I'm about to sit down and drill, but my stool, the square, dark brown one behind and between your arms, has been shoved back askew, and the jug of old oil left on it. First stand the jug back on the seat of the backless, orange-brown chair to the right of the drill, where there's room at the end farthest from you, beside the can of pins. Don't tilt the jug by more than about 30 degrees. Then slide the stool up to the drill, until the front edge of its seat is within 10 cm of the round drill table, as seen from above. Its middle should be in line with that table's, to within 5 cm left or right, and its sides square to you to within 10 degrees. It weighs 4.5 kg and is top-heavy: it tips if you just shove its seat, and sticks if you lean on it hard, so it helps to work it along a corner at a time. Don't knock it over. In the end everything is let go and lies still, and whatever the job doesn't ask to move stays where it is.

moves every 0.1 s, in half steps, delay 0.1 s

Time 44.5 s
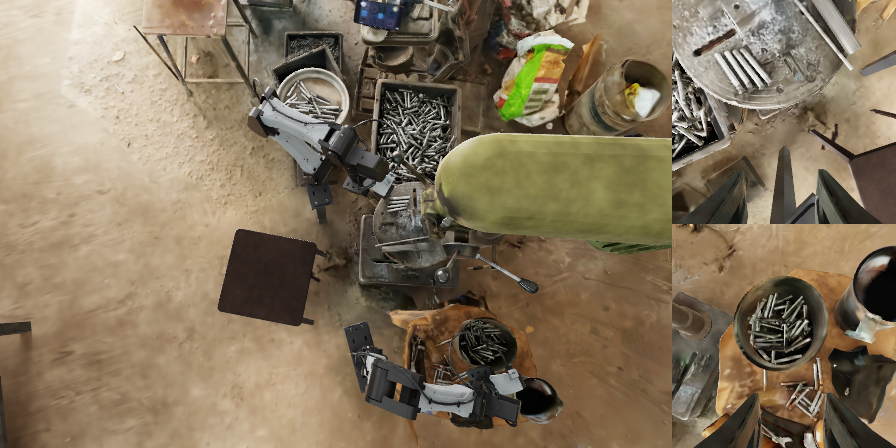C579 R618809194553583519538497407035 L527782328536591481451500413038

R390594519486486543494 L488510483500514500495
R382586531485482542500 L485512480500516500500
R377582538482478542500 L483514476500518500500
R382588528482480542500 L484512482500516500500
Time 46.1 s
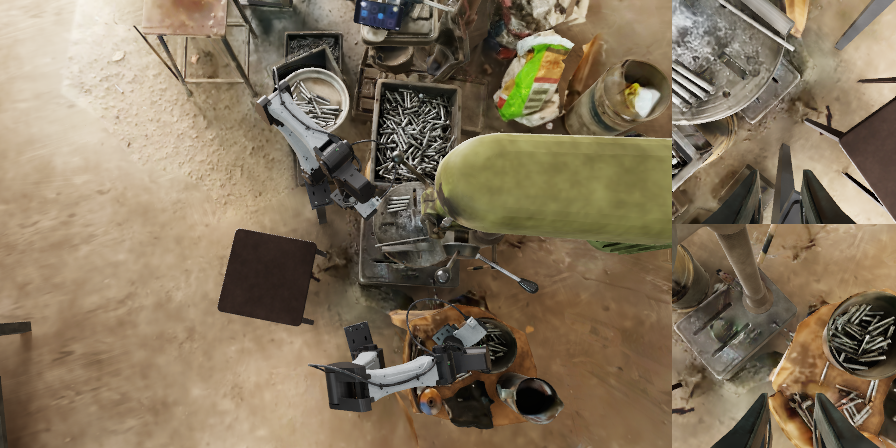C579 R591802228540584537571498430025 L517787316527592472427500431021

R382586510464482538500 L464520471502526501500
R402586491462488534500 L473518479502520501500
R404588485462488531494 L471518479502522501492
R400588487459486529494 L464518474500526503492
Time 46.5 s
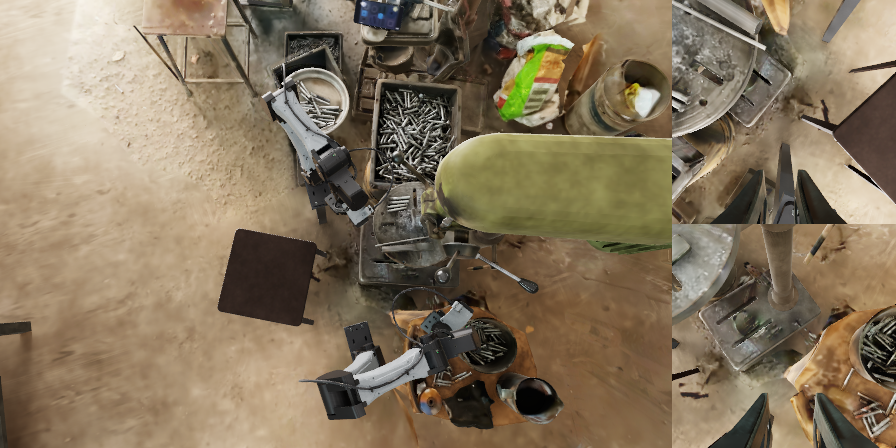C579 R582800238532585542579500439024 L513789312523593470419500441015

R393586493457480527500 L457520471500530503500
R412588475457488525500 L466518478502524501500
R414592464454486522500 L462518480502526501500
R406594463454482519500 L458518476502528501500
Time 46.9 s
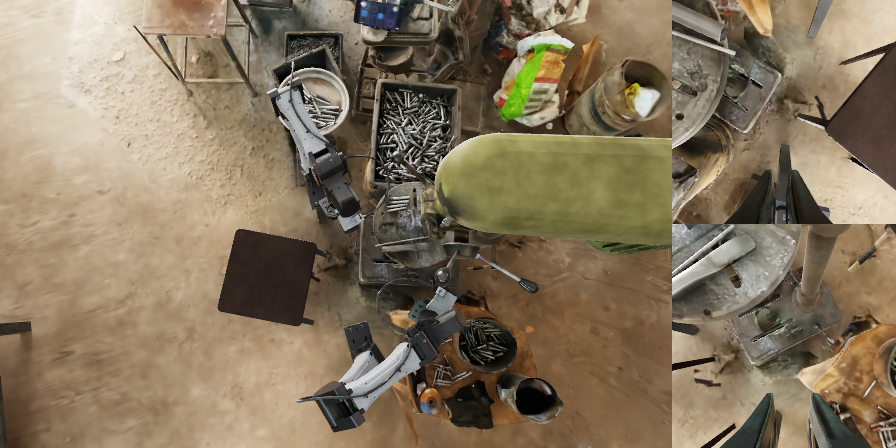C579 R571799248524585547587502451020 L507791308518592467412500452009

R399596463453476516500 L453520475502530501500
R402596459453474514491 L450520476500532500500
R403598455451472510491 L449520477500532500500
R414600451451476507500 L454516481500528500500
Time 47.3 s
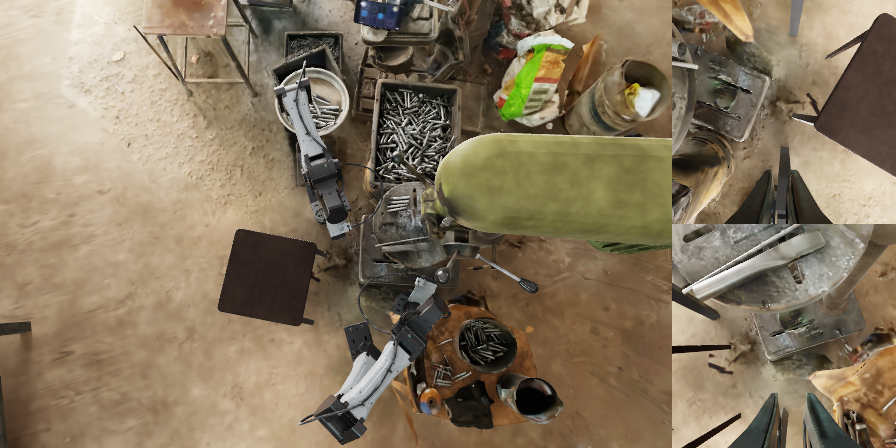C579 R556799255514585551595504468013 L500793304513592463405500468009

R418600449451476504500 L449514480500530500491
R423600449449476500500 L444516478499532502491
R432600448448476497500 L445516479499532502500
R436600446449476493495 L444518483500532500500
